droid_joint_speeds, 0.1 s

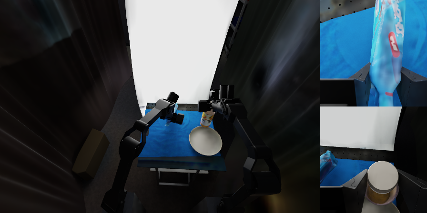R joints 4 95 86 -32 -1 -1, 476 -217 241, 75 7 -66, 9 -100 0, 36. L joints -28 129 113 -49 -4 -9, 480 12 90, 40 -12 -91, -30 -95 -1, 21. Camera -83 32 840, 66 4 -75, 5 -100 -1

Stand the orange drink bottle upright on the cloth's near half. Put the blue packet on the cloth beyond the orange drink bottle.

[-0.06, 0.84, 0.93, -0.06, 0.03, 0.08, 1.00, -0.47, 0.73, 1.10, -0.73, -0.56, -1.36, 1.00]
